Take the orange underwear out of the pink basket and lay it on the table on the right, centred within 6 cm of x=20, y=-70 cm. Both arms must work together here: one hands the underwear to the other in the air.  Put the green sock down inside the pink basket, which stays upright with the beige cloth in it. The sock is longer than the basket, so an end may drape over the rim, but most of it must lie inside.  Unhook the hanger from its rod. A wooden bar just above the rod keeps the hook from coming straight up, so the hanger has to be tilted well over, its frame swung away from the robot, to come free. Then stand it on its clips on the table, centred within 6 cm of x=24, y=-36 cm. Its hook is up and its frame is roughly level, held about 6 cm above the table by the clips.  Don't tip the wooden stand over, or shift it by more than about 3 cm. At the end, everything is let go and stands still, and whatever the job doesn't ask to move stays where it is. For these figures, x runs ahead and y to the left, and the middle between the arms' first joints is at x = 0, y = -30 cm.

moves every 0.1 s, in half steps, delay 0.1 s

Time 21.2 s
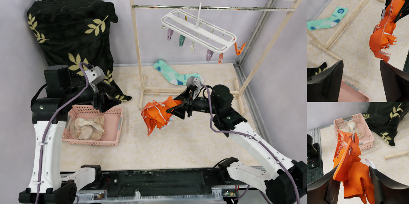C556 R513656350404505528529516594043 L462635351585528545546503411062

R572522500479538508460 L444502515500462498500
R558530503479532506460 L452510518496468498500
R564532502477534508460 L448508520498464498500
R566534502475538508490 L444506519500462498500
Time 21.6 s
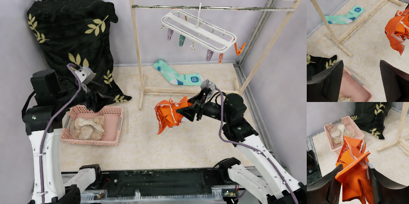C556 R523656348410502544543523587040 L454632352576526559560505420062

R584544501471546510490 L428506522500452496500
R589544498469548511490 L422502519502448496500
R591544496471548512490 L420500515504448496500
R591550498467548511490 L420500515504448494500
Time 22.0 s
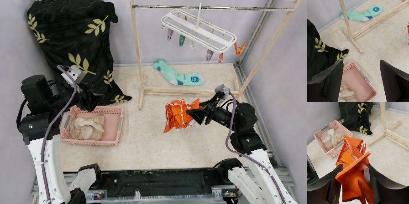C556 R537658347424501565561533572040 L442631353559524577579506439062

R588562500465548511490 L419500513504448494500
R589566498463546511490 L421500511506448495500
R560556497471532510490 L441502511504462494500
R559558495473528510490 L443504511504464494500
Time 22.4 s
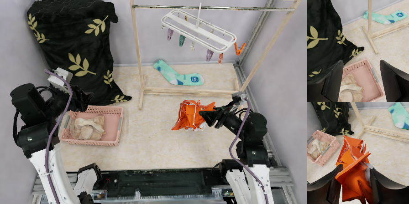C556 R551662348442506581575542551040 L433629353540520589590508458062

R557560491475524510490 L439502509504462494500
R553554489477522508490 L443504505504466494500
R555554489479522506490 L442500501506464497500
R549558486479516506490 L442500499506464495500
